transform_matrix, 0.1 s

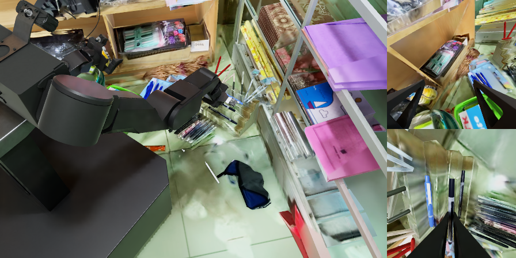R 595 -205 129, 38 -16 -91, -92 4 -39, 9. L 435 230 291, 92 1 -39, -12 -94 -30, 99. Camera -190 -631 1181, 47 34 -81, 59 -81 0
right matrix: -0.096 -0.920 0.380 0.595 -0.986 0.036 -0.161 -0.205 0.135 -0.390 -0.911 0.129; gripper: 0.009
left matrix: 0.373 -0.125 0.920 0.435 -0.328 -0.945 0.005 0.230 0.868 -0.304 -0.393 0.291; gripper: 0.099

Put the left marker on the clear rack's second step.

right matrix: -0.110 -0.904 0.413 0.598 -0.986 0.045 -0.163 -0.206 0.129 -0.425 -0.896 0.119; gripper: 0.004
